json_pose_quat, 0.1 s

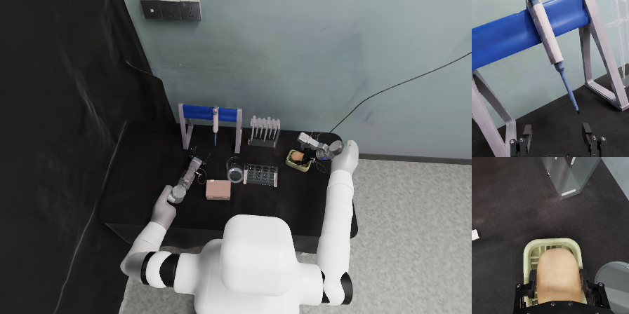R 640 -264 51, 33 49 -81, 90 -41 12, 58. L 586 236 101, 96 -27 -7, -28 -91 -30, 70. Camera -88 35 1207, 51 2 -86, 9 -100 2
{"right": {"position": [0.640, -0.264, 0.051], "rotation": [0.120, -0.790, -0.528, -0.288], "gripper": 0.058}, "left": {"position": [0.586, 0.236, 0.101], "rotation": [0.013, -0.701, 0.209, -0.681], "gripper": 0.070}}

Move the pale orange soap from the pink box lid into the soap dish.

{"right": {"gripper": 0.069}}
